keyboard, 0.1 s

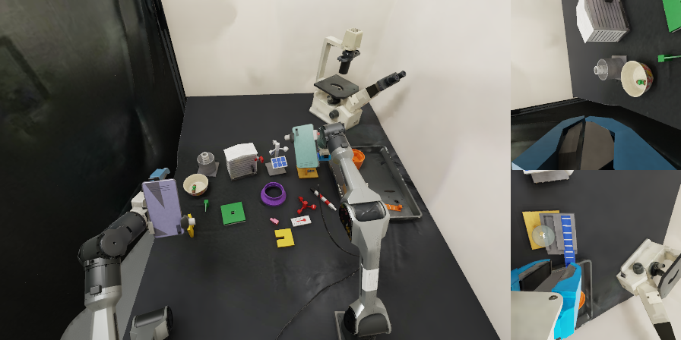R 275 717 718, 14 83 54, 1 -55 84, 30. L -261 590 444, 17 47 87, -8 88 -46, 48. Camera 858, -1 75 66, 100 1 0

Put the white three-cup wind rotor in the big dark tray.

R> a11 r3 s1 i1 e1 j4
